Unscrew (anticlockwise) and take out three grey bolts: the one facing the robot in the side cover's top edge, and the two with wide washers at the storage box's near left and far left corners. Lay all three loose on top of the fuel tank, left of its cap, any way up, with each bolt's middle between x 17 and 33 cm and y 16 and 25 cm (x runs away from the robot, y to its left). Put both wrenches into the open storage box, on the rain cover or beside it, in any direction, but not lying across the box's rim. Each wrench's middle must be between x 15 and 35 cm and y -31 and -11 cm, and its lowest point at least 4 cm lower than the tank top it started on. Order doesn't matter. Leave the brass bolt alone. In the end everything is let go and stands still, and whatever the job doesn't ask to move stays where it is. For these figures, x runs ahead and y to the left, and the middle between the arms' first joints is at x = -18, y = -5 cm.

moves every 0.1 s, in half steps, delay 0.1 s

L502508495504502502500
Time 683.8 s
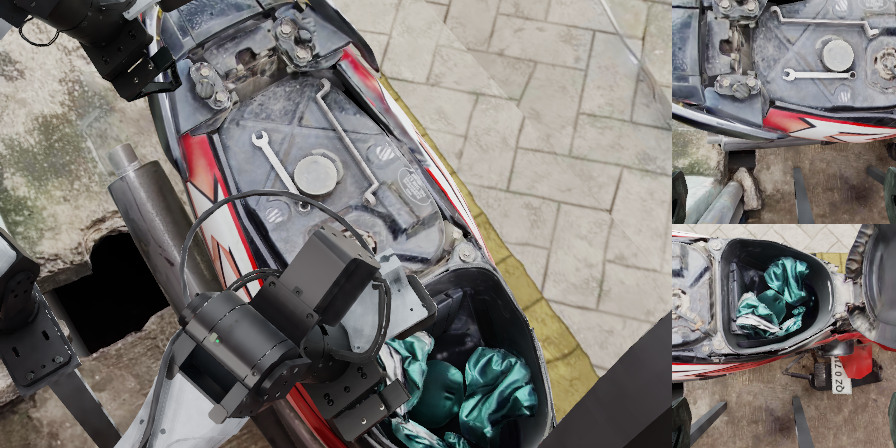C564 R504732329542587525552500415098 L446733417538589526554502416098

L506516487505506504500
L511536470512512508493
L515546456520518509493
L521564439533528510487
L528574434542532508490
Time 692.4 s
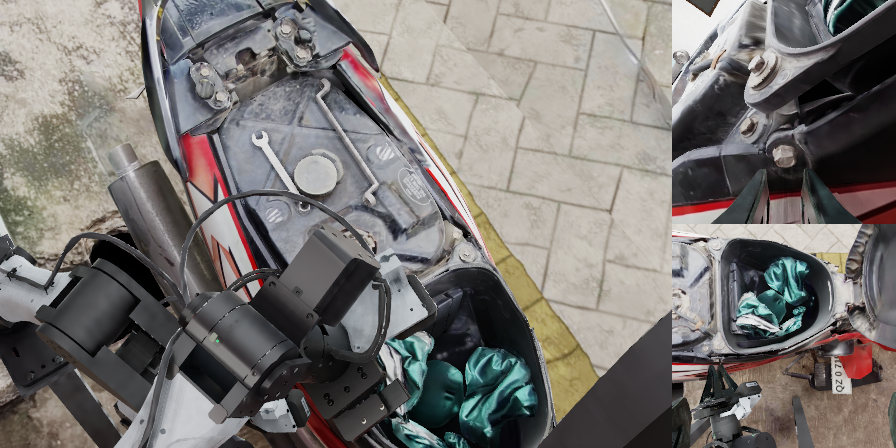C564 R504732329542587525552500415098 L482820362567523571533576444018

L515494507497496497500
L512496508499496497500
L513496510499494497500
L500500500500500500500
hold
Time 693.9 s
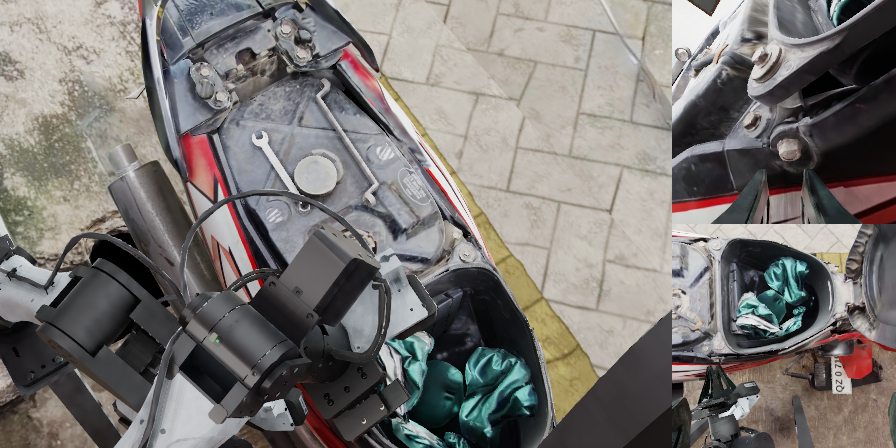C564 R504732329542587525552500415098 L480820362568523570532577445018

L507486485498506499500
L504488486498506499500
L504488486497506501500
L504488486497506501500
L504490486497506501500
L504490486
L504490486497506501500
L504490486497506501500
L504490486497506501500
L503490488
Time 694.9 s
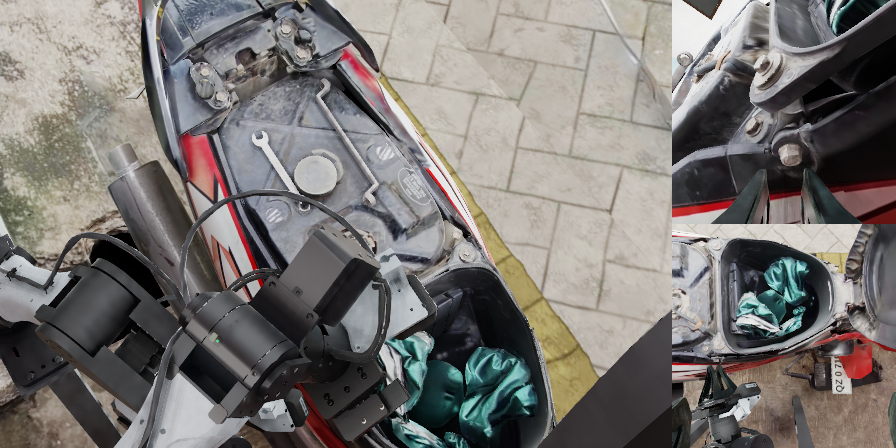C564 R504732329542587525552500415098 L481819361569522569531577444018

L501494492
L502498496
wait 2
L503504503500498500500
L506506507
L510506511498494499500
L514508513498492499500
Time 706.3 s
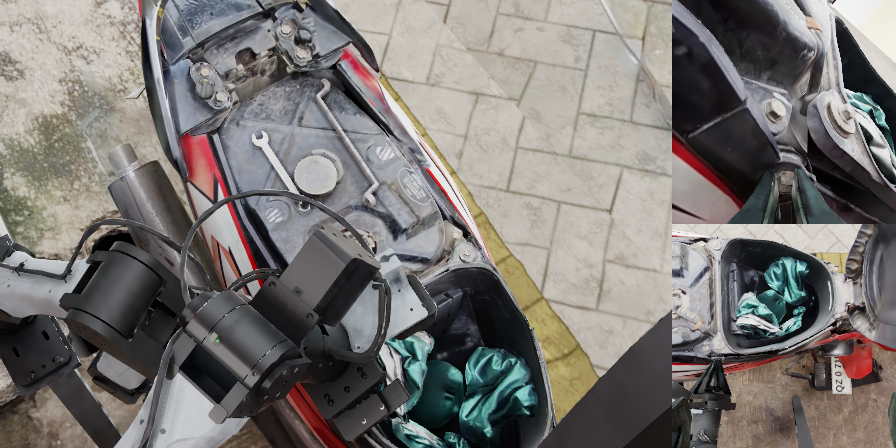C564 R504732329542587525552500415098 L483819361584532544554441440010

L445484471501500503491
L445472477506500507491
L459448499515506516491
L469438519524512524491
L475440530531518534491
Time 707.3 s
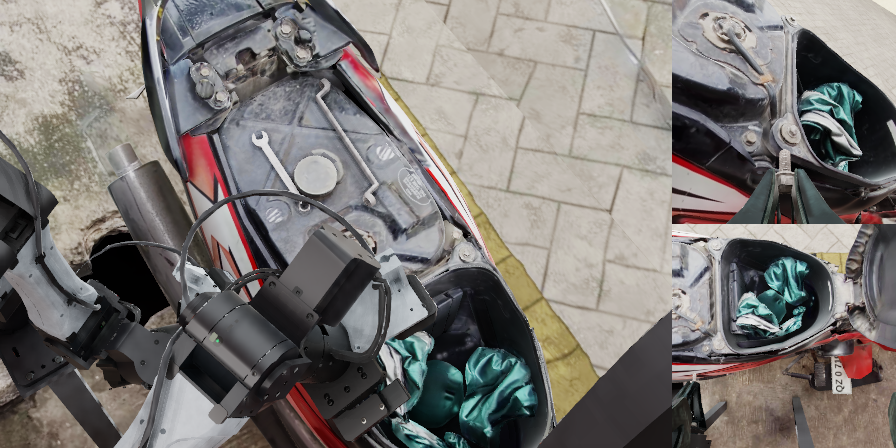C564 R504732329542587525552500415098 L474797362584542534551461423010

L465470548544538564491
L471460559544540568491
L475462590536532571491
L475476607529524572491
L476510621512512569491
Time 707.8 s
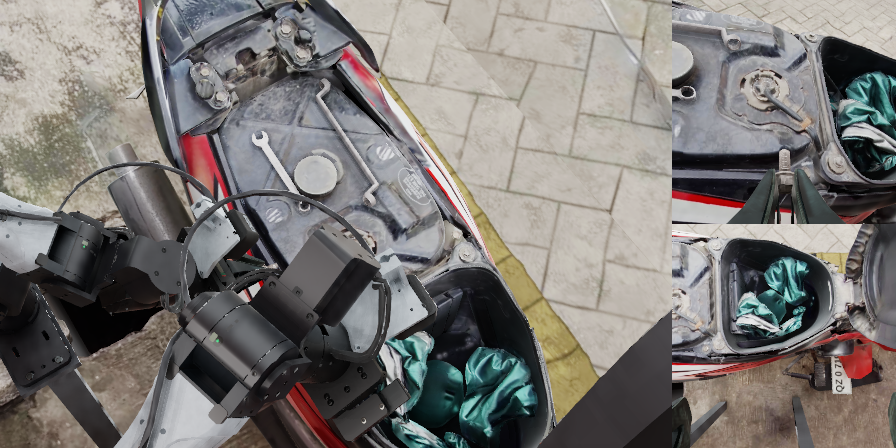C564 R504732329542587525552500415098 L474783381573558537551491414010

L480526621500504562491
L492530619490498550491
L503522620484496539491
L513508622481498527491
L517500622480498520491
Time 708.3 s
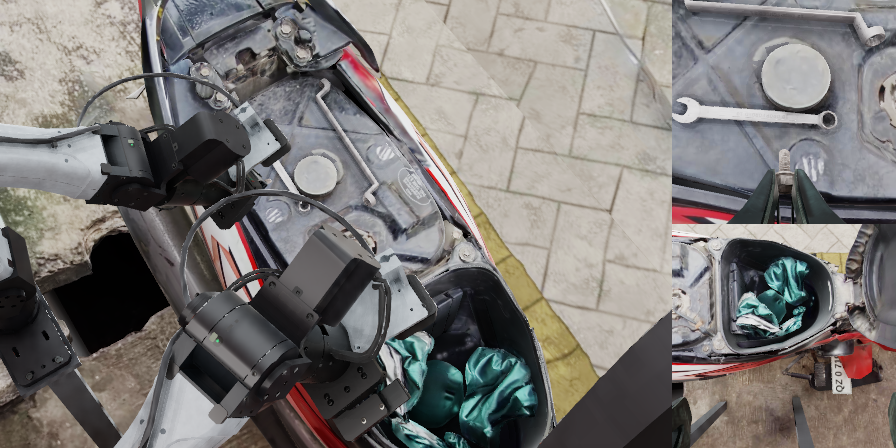C564 R504732329542587525552500415098 L472788412546579540561505421010

L518502609480502515491
L520508595479506512491
L519524559479510512491
L519538531481512513491
L514538502485512513491
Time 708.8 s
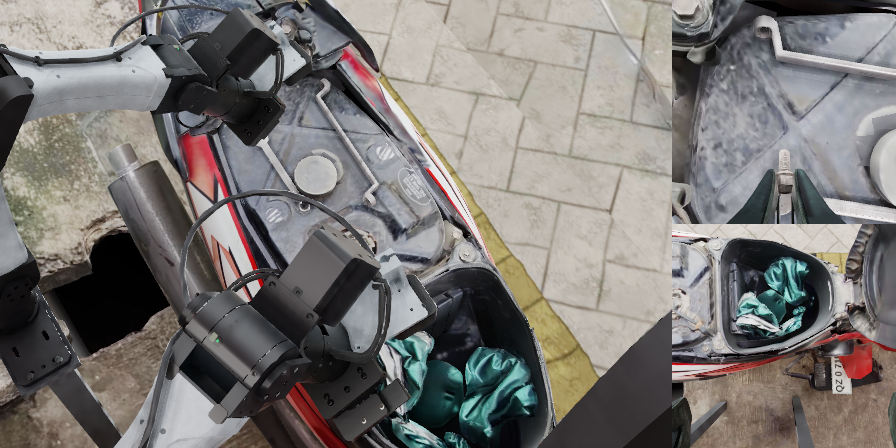C564 R504732329542587525552500415098 L475792434537587534565502424010

L512528492489510510491
L510514492493508506491
L513506495497506503491
L512506497497504503491
L512510497496504505491
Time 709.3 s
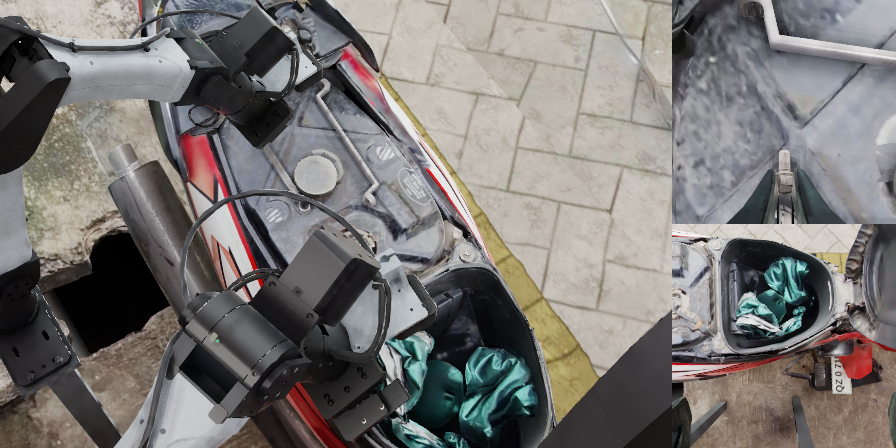C564 R504732329542587525552500415098 L477799435533590528563501422010

L509518495493504506491
L505524494493504506491
L499524488492504507491
L495524482492504507491
L491522481491504509491
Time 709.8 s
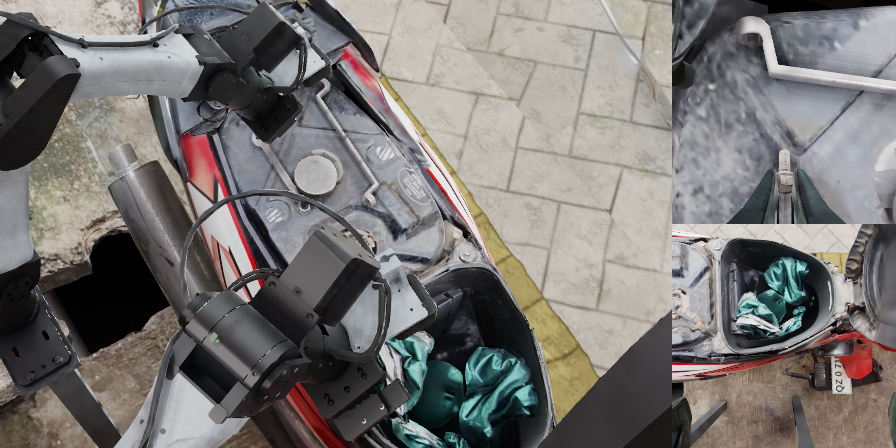C564 R504732329542587525552500415098 L479799436534590528563500422010

L489524480491504509491
L491522481491504509491
L491524481491504509491
L489524480491504509491
L489524480491504509491
L489522480491504509491
L489510480491504509514
L489500480491504509510
L489500480491504509508
L498492486496504505500
L501478487
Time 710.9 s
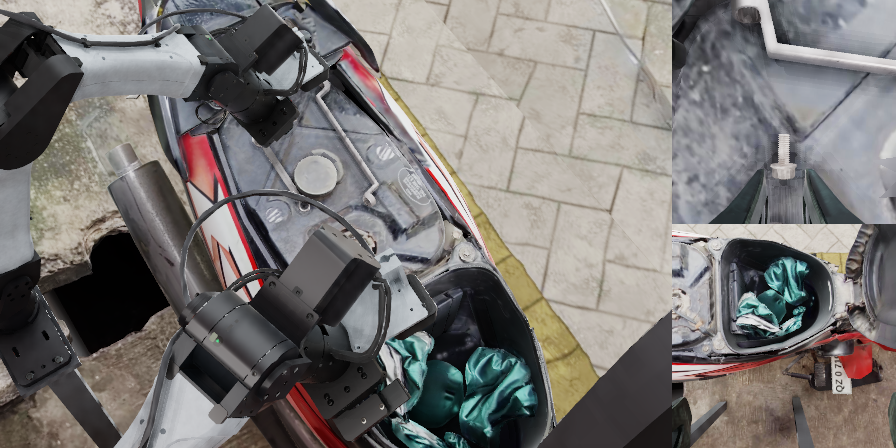C564 R504732329542587525552500415098 L477800435531592525563500422020

L502466490
L507446490499524506500
L513426491500542509500
L531430494502584514500
L536452492501618522500
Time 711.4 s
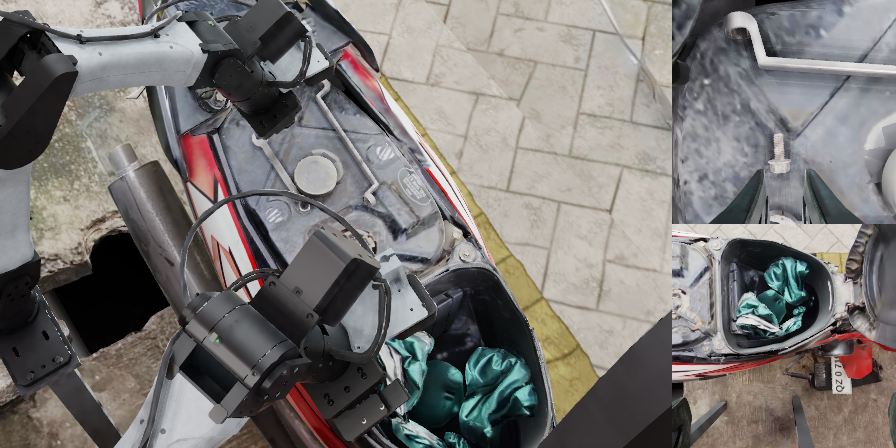C564 R504732329542587525552500415098 L481792436532592522550503413020

L537484491498644523500
L533506480496658524500
L528508471493664515505
L530498468494666504505
L527496464491658491505
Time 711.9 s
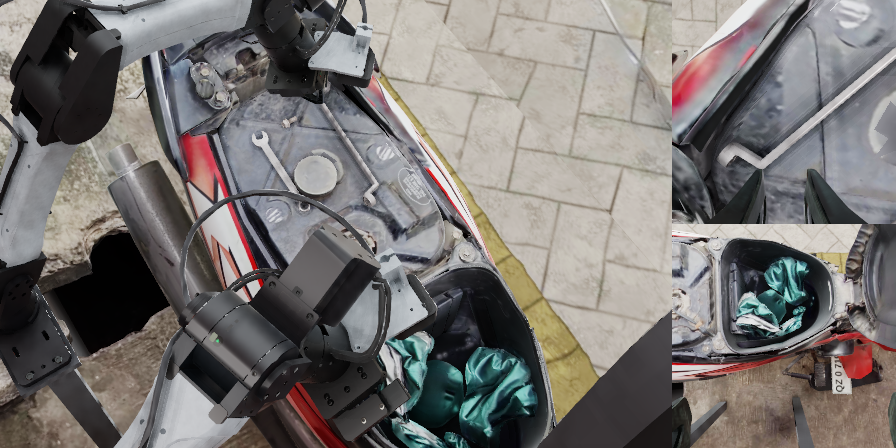C564 R504732329542587525552500415098 L493791442531595497465509407024

L522500462489648486500
L502520452480612491500
L489536447475582497500
L477534444474550504500
L478522451478528505500
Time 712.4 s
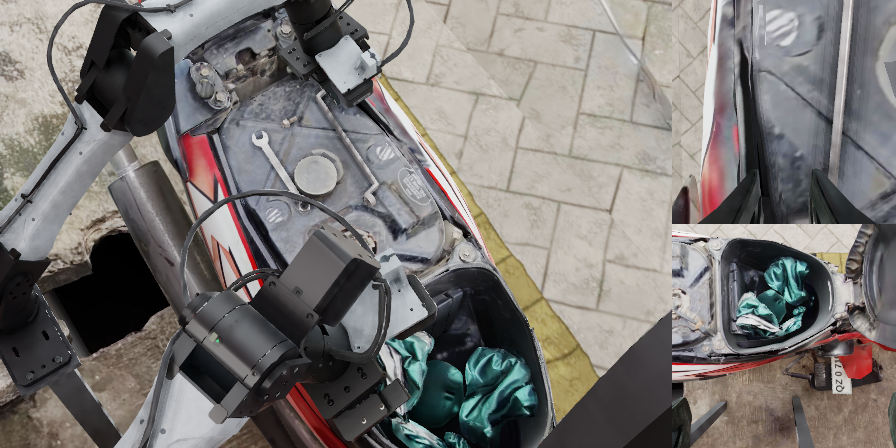C564 R504732329542587525552500415098 L499797442528593475416511447026

L481502460483516503500
L486490467486508502500
L488492468486506502500
L487492470485504504500
L489492471485504504500
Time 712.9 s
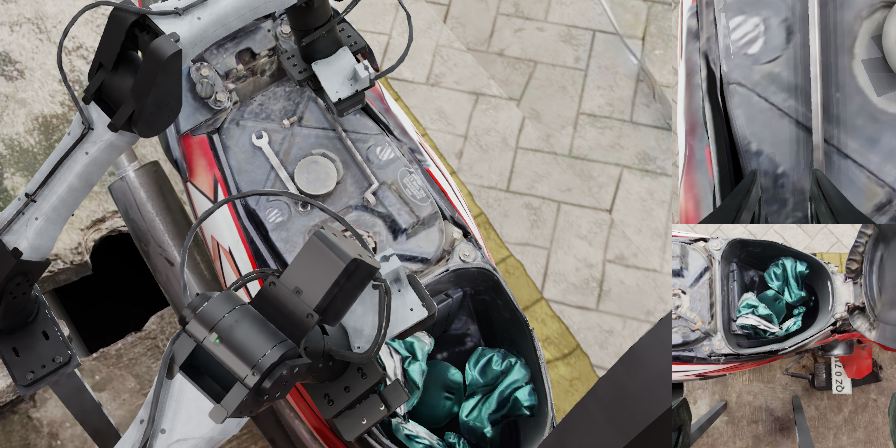C564 R504732329542587525552500415098 L498799441526593473413510452026

L489490471485502504500
L491492472486502502500
L491492472486502502500
L491492472486502502500
L491492472486502502500
L490492474486502502500
L490492474486502502500
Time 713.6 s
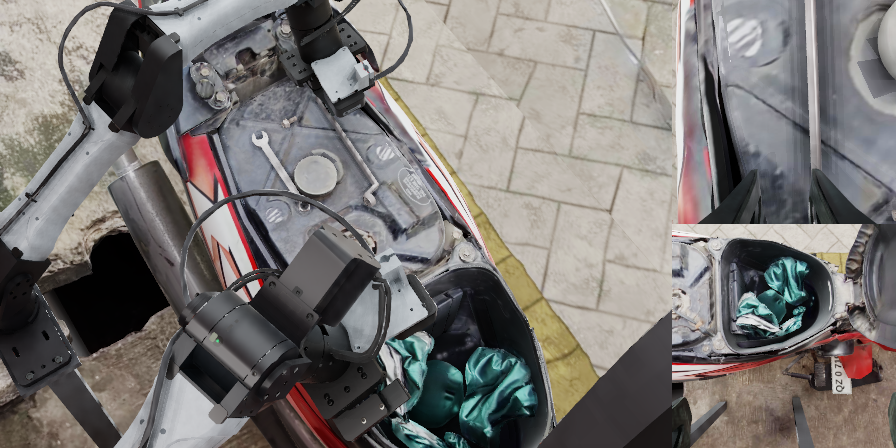C564 R504732329542587525552500415098 L498798440526592471413509452026

L491494476488502503500
L491494481490502502500
L493494481492502503500
L492494483492502503500
L492494483492502503500
L492494483492502503500
L494494484492500503500
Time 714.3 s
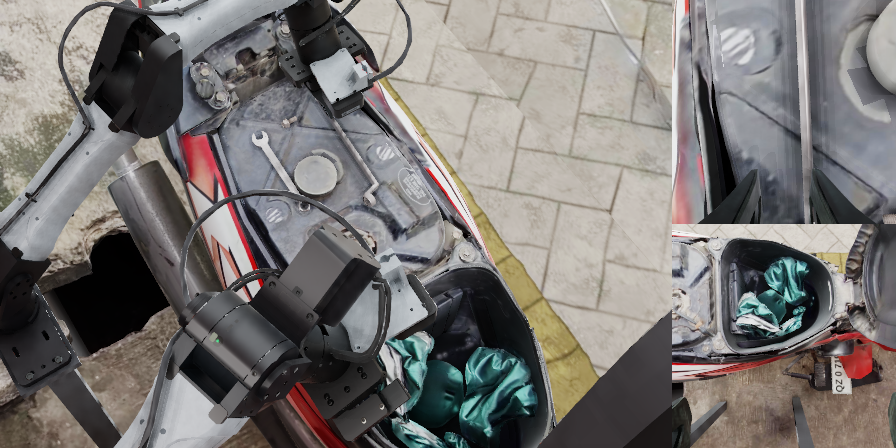C564 R504732329542587525552500415098 L497798439525592469413508452026

L494494484493500501500
L496496485493500501500
L497496488493500501500
L497496488493500501500
L497496488495500502500
L497496488
L496496489
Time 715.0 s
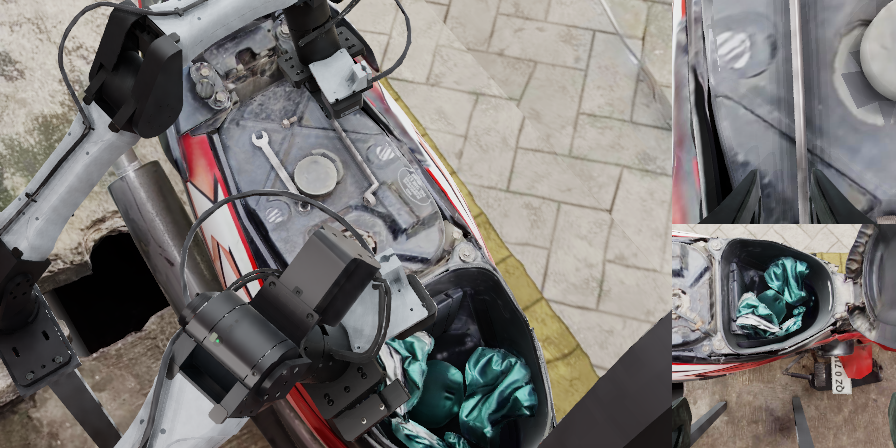C564 R504732329542587525552500415098 L497798438525592468413507452026

L495502487495502502500
L496506485492502503500
L495512482491502505500
L494518480490502507500
L494516480491502505500
L494514480491502505500
L494516480490502507500
L496516480491502505500
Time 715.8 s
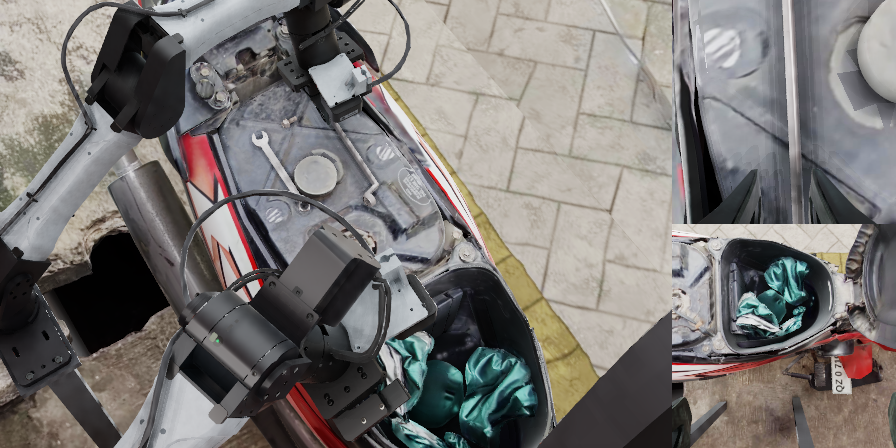C564 R504732329542587525552500415098 L496800438523591467412505452026

L494520480490502507500
L496518480491502505500
L496516480491502505500
L493520481490502507500
L493522481490500507500
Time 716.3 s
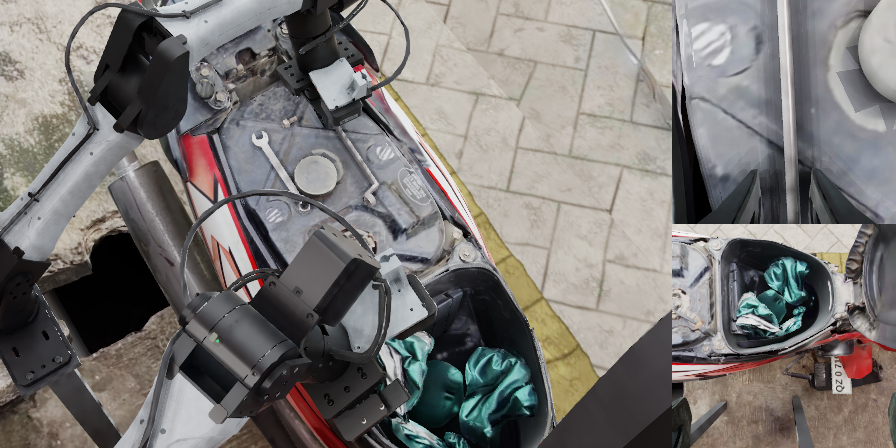C564 R504732329542587525552500415098 L496802437522591465412503452026

L491524481490502507500
L492530479490502508500
L500500500500500500500
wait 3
L501502498500500500474
L501502498500500500474
L499502497500500500491
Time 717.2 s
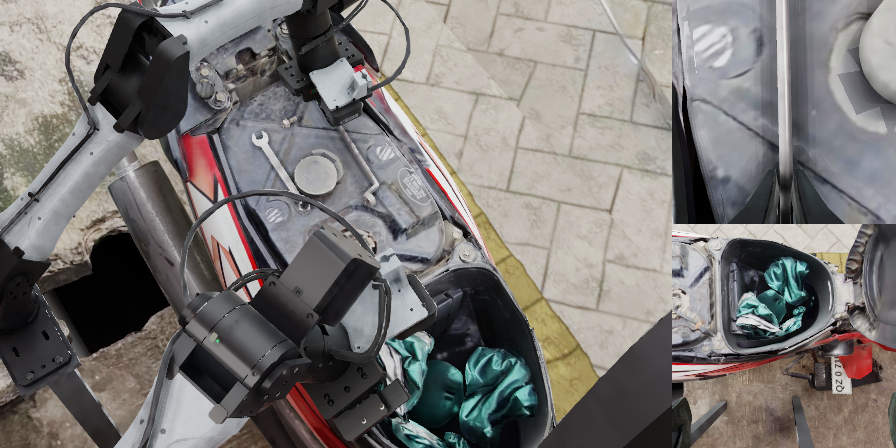C564 R504732329542587525552500415098 L496802437522591465412503452008

L499502497499500502493
L499502497499500502493
L499500497499500502493
L499494488
L496488480
L496470465
L496454452
L507436431500496504493
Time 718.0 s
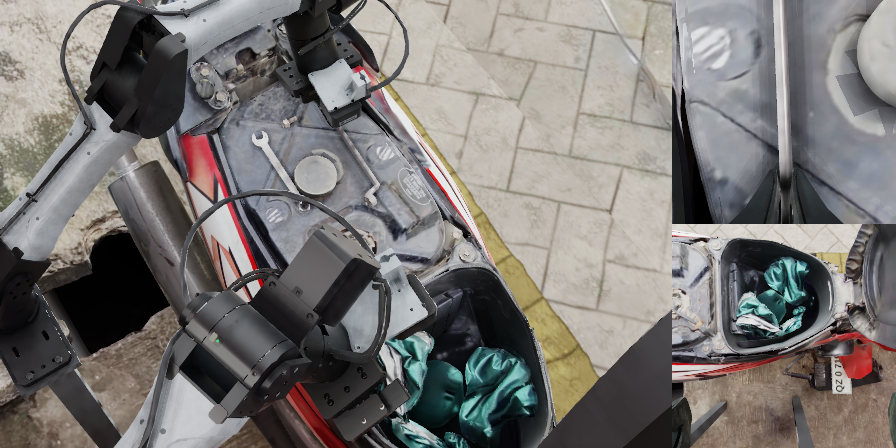C564 R504732329542587525552500415098 L495802435522591465412502452008

L523422416502492505493
L546426394509478509493
L558440377513466510493
L564458364515454511493
L571470368517444510493
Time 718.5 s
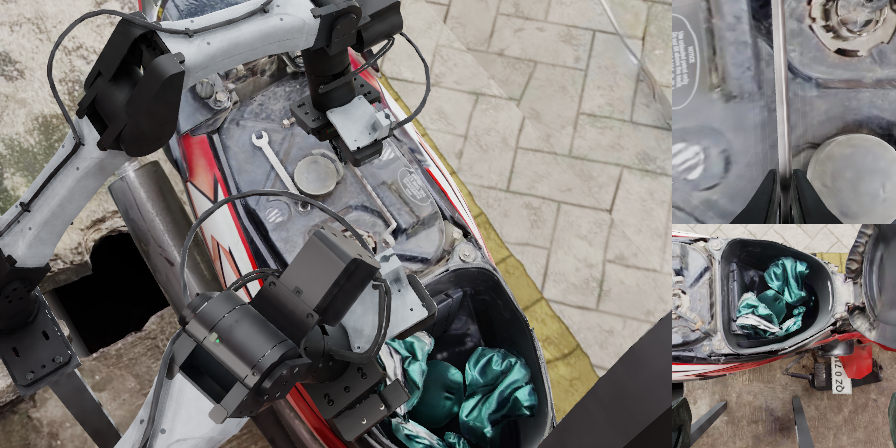C564 R504732329542587525552500415098 L502797412515593467417494445008

L576476376518436504493
L577476383518430499493
L579474384514426493493
L582468383512424488493
L583466384508424482493
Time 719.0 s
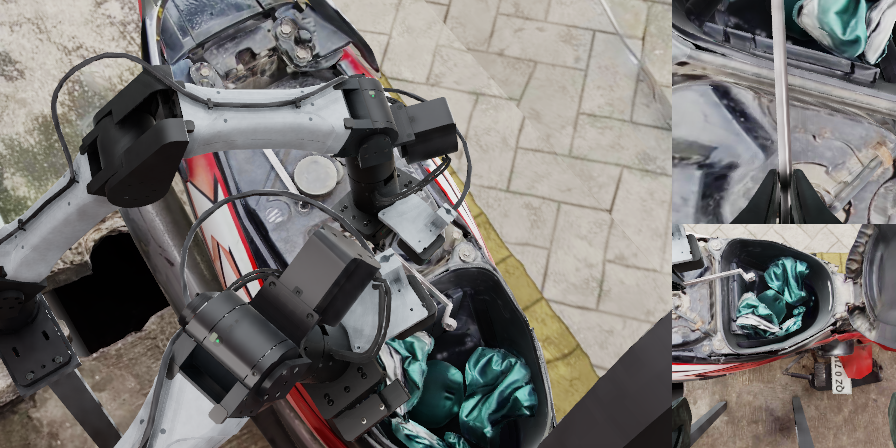C564 R504732329542587525552500415098 L514800383515597480439494421008

L583466384505422478493
L575486402503428479493
L567508421501434483493
L552544458502450490493
L538578484504464500493
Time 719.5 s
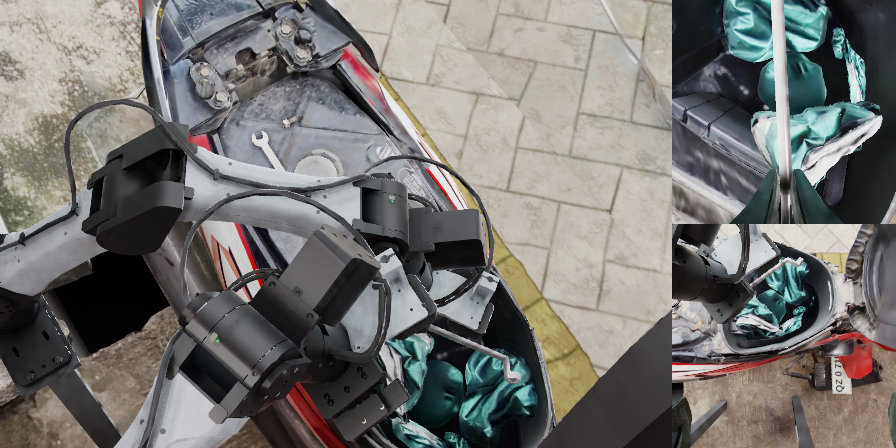C564 R504732329542587525552500415098 L524802360525596489468497405008

L531586505507476503493
L526572510509484504493
L530538507508490497493
L532514506506492492493
L523514504505494494493
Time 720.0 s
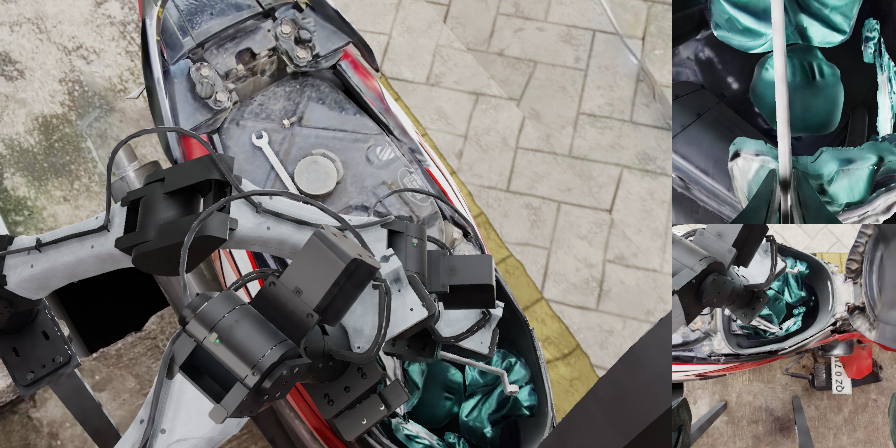C564 R504732329542587525552500415098 L525818361518598493477498403008

L516518503503496497493
L514524502
L513528501504496500493
L508534501
L504538500
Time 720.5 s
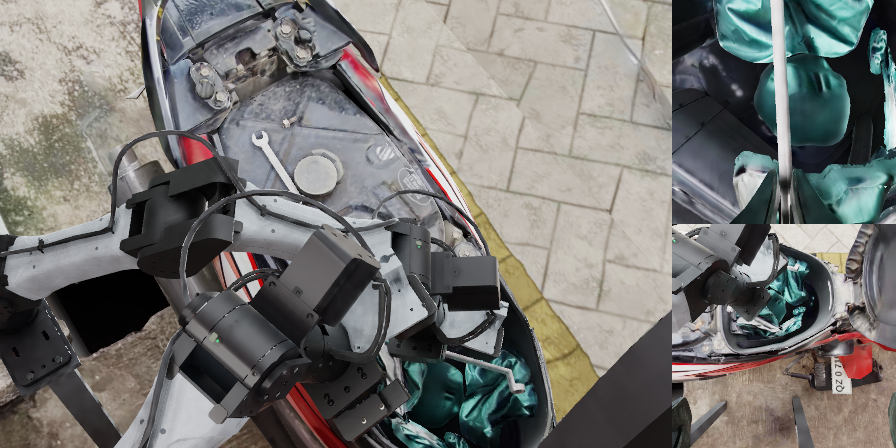C564 R504732329542587525552500415098 L527819361519598494477499403008

L500544500503496503493
L497548501504498506493
L491552500503498508493
L482554501503498512493
L477548503505498513493
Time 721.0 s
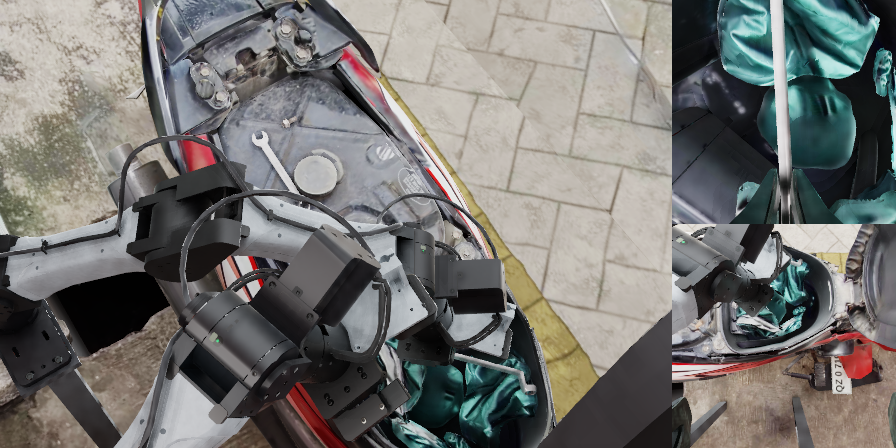C564 R504732329542587525552500415098 L530821361522597494478499403008

L477546503505498513493
L477546503505498513493
L477546503505498513493
L477546503505498513493
L477546503505498513493
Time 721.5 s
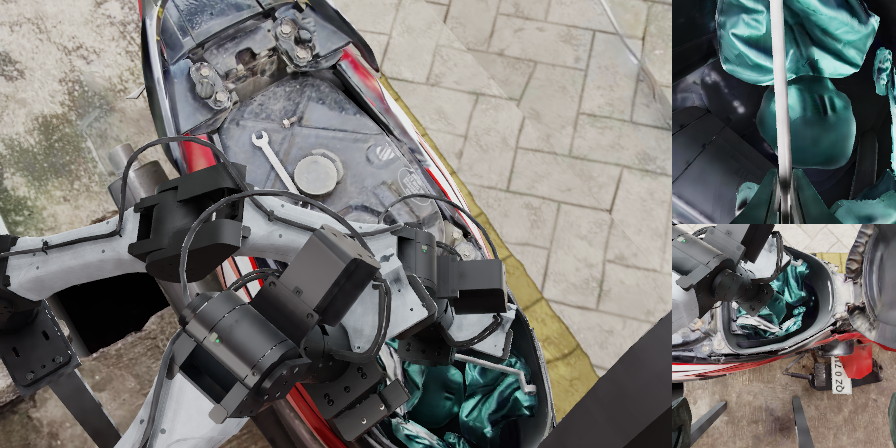C564 R504732329542587525552500415098 L530822361521597494478499403008

L477546503505498513493
L477546503505498513493
L477522503504498511514
L477500503504498511511
L477502503504498511508
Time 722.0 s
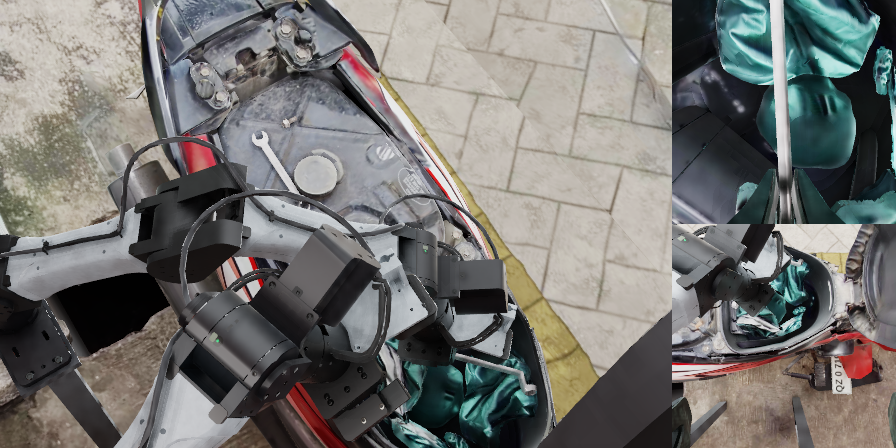C564 R504732329542587525552500415098 L529822361521598494478499403019

L477502503504498511500
L479492502504498511500
L481484502505498509500
L481456502505498509500
L483434503505498509500
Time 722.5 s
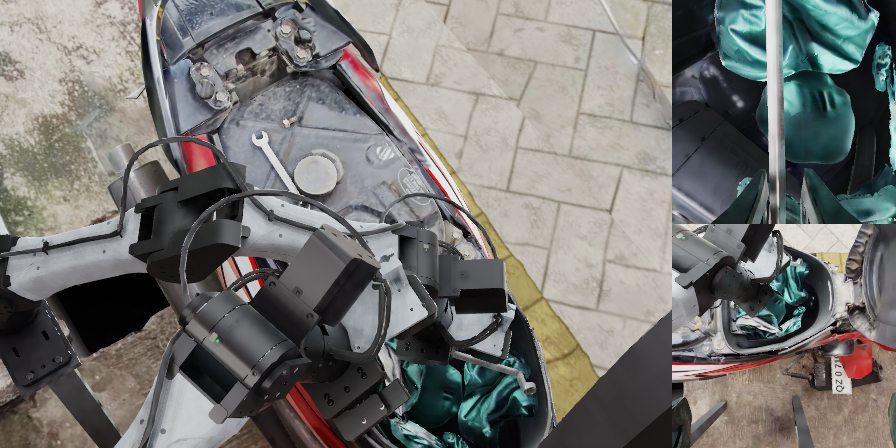C564 R504732329542587525552500415098 L528821361519598494478498403018

L488402508502500505500
L496380514502502501500
L512386541496514489500
L527396567491526481500
L538420605487538470500
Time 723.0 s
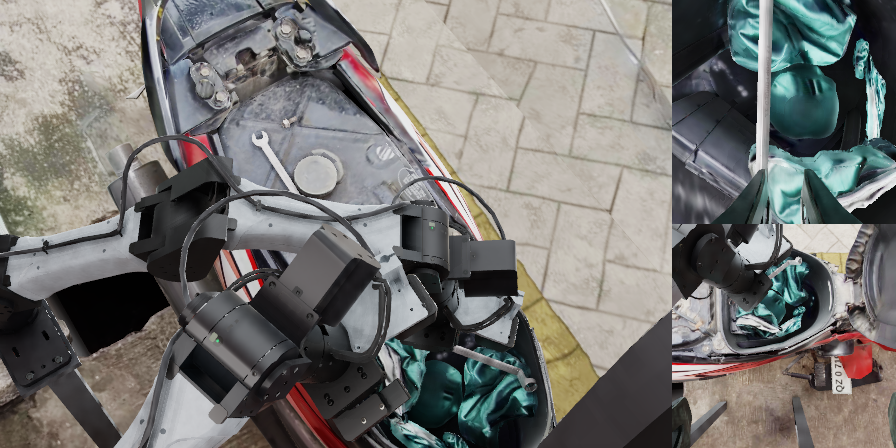C564 R504732329542587525552500415098 L529808364517598491473496404018

L552432627488548459500
L557444616491554452500
L565452598496560446500
L559480564499556453500
L550506540500552462500
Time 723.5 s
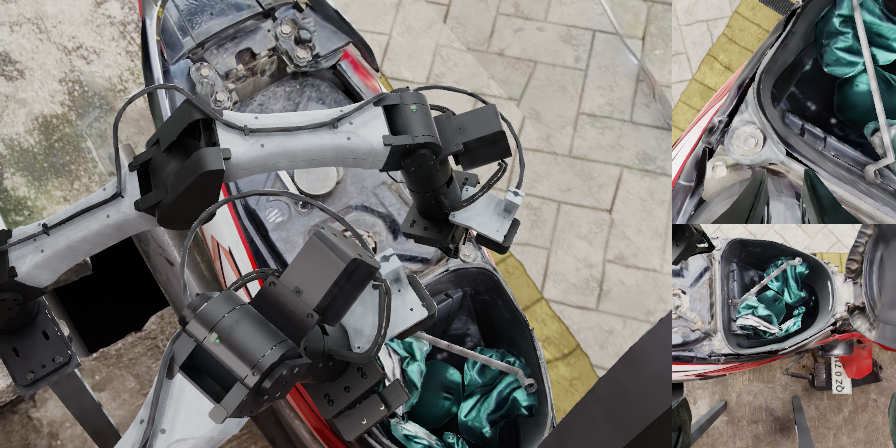C564 R504732329542587525552500415098 L537799392536591479451499413018

L532532512499538478500
L516546499498526490500
L511534490498516495500
L512522492498508495500
L515504496499504493500
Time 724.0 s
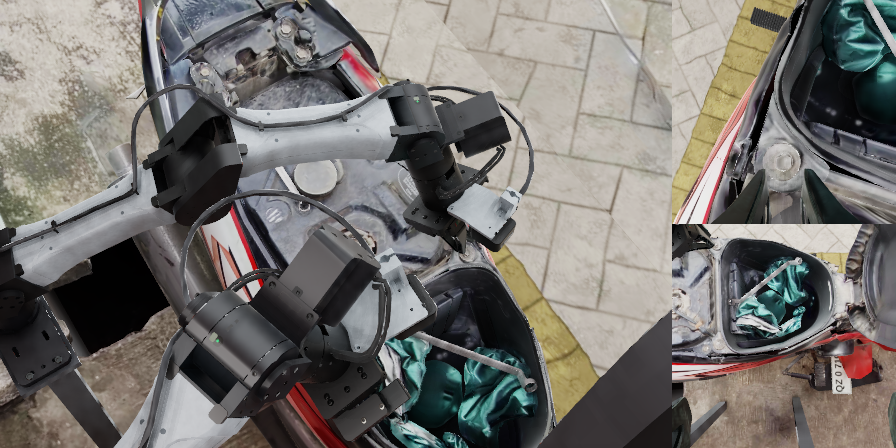C564 R504732329542587525552500415098 L538809393534589472438499422018

L517492497500504491500
L514490498500502491500
L514492498499502493500
L514492498499502493500
L512492499499502493500
